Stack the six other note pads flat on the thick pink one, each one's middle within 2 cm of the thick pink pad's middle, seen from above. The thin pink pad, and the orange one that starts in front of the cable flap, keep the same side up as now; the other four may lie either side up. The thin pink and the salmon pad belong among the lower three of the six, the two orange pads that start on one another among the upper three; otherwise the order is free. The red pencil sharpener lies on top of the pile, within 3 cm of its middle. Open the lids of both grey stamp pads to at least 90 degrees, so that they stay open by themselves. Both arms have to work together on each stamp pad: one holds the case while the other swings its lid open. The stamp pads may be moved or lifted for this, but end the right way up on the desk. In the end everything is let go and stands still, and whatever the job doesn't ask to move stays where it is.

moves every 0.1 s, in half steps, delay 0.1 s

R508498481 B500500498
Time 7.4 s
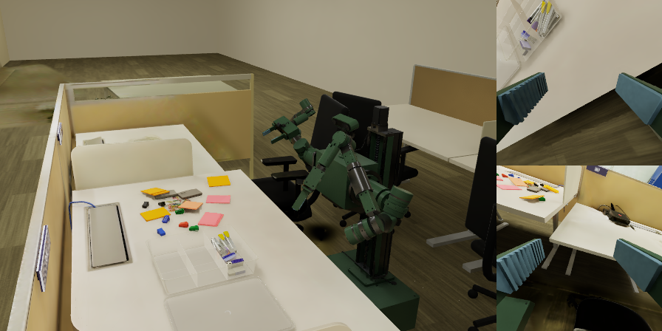C520 R526675835415538463452476585086e561690925 L543674612447582477518538591086e602672574 E500519

R516496461 L503504493
R520496456 L503504493
R520498456 L502502494
R512500475
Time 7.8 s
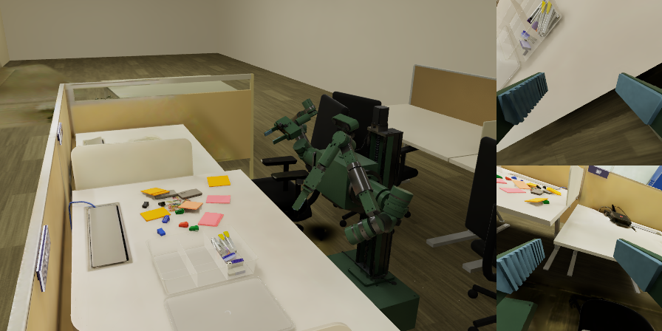C520 R529673828415538463453476585086e570683926 L543674612447582477518538591086e602672574 E500519

R503502493
hold
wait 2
R503488499e498486499 L500486500e500486500
R500474500e498472499 L500472500e500472500
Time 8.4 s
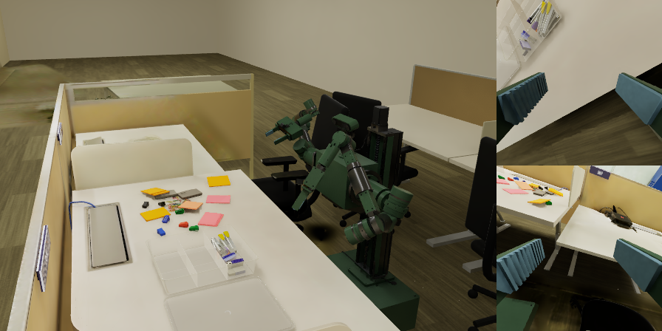C520 R530673825415538463452476585086e574678926 L543674612447582477518538591086e602672574 E500519

R500468500e499466502 L500466500e498466499
R500462500e502460501 L500464500e499462497
R501468498e501460503 L500466500e499464497
R503464499e501458503 L500464500e497462497
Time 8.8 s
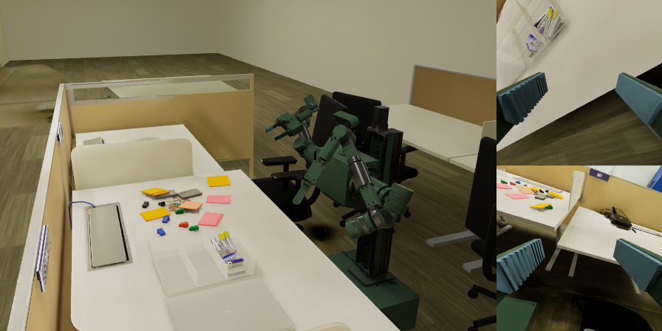C520 R530667825415538463452476585086e574672926 L543668612448582477518537591086e602666574 E500519

R500464500e501460503 L500464500e499462497
R500466500e501460503 L500464500e497462497
R500462500e501456503 L500462500e497460497
R500464500e499458502 L500464500e499462497
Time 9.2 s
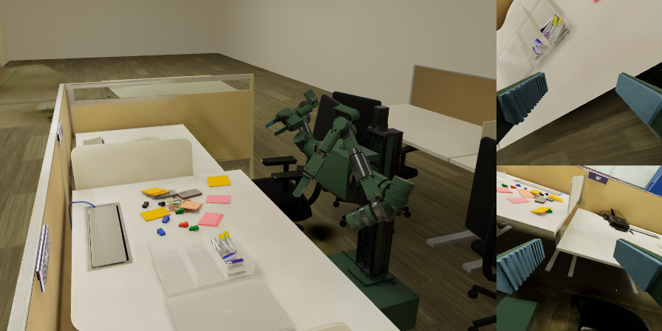C520 R530660826415538464453476585086e574665926 L543661612448582477518537591086e602659574 E500519

R500464500e500460500 L500464500e499462497
R501466498e501460503 L500464500e499464497
R501462498e501458503 L500462500e497462497
R500468500e501460503 L500466500e497464497
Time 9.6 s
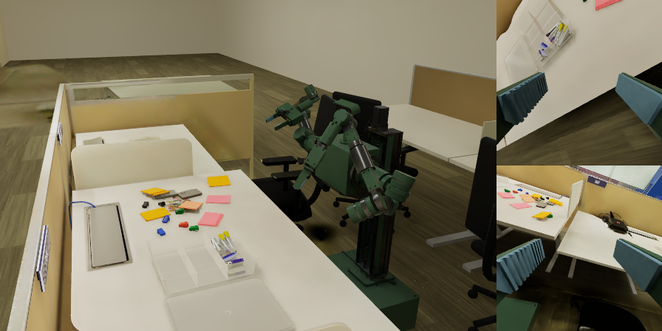C520 R530653825415538463452476585086e574658926 L543654612448582476518538591086e602652574 E500519

R502464501e501458503 L500464500e498462495
R502462501e501458503 L500464500e497462497
R501466498e501458503 L502464501e497462497
R501464498e501454503 L500462500e498460495
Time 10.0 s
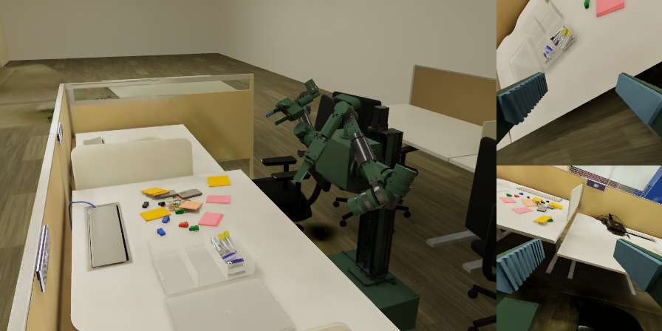C520 R530646825415538463452476585086e574652926 L543647612448582476518537591086e603645574 E500519

R500464500e501458503 L501464498e497462497
R500464500e501460503 L501464498e499464497
R500468500e501460503 L500466500e497464497
R500462500e501456503 L500464500e497460497
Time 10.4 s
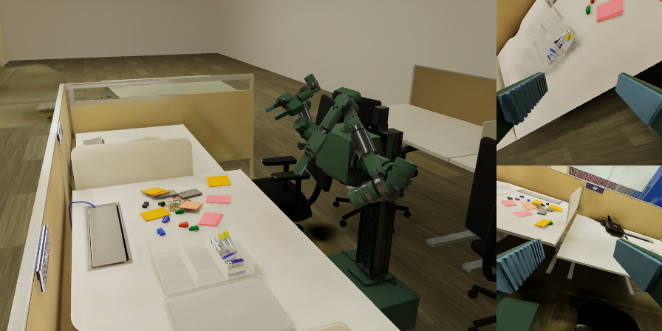C520 R530639826415538463453476585086e574644926 L543640612448582477518537591086e602638574 E500519

R501462498e501458503 L500464500e499460497
R501464498e502460501 L500462500e498462499
R500478500e501472503 L500474500e497474497
R500486500e499482502 L500488500e497486497
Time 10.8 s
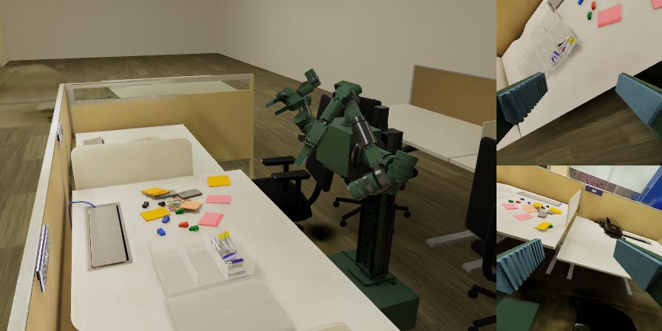C520 R530632826415539463453476585086e574638926 L543633612447582476518538591086e602632574 E500519

Re499492502 Le497496497
Re501494503 Le497496497
Re501494503 Le497496497
Re501494503 Le497496497
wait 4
B504502500
B508505500
B513507500
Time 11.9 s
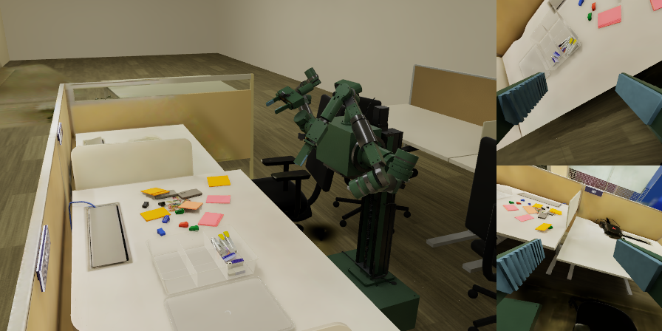C520 R530631825415538463453476585086e573637925 L543632612447582477518538591086e602630574 E500519

B516509500
B517509500
B517510500
B517510500
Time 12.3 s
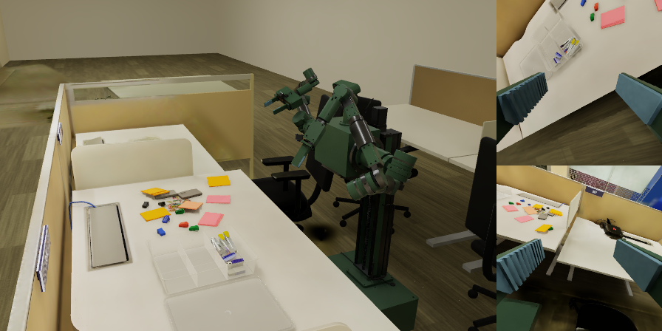C520 R527631822415538463453476585086e571637922 L540632608447582477518538591086e599630571 E500519

B517510500
B517510500
B517509500
B517509500
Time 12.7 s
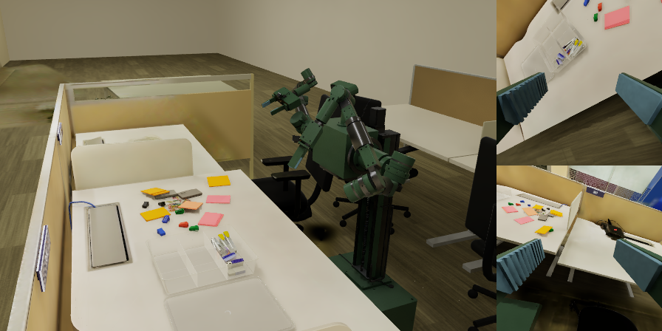C520 R524631818415538463453476585086e568637918 L537632605447582477518538591086e596630567 E500519

B517509500
B516510500
B516510500
B516510500
